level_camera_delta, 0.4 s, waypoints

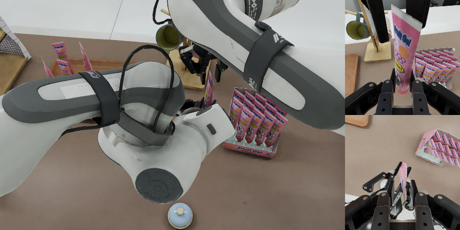R 79 507 453, 2 100 0, 99 -2 16, 30. L 83 604 454, 31 49 81, 94 -1 -35, 24. Camera 851, -1 82 57, 100 1 0

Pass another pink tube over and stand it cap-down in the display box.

R501506498501498502482 L500500500500500500476
